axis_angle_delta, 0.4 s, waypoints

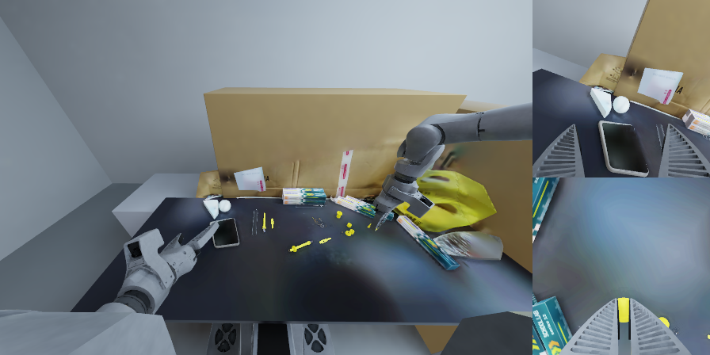R 301 -429 61, 1 -1 -100, -52 85 -1, 14. L 208 245 152, 92 -4 -39, 11 -93 34, 119. Base. Camera -116 23 578, 83 0 -55, 0 -100 1

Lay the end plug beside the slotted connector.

right position: 2.0 13.5 1.7; rotation: 0.52 0.62 -0.59 0.5; gripper: 0.9
left position: 0.0 0.0 0.0; gripper: 11.9
base: 0.0 0.0 0.0
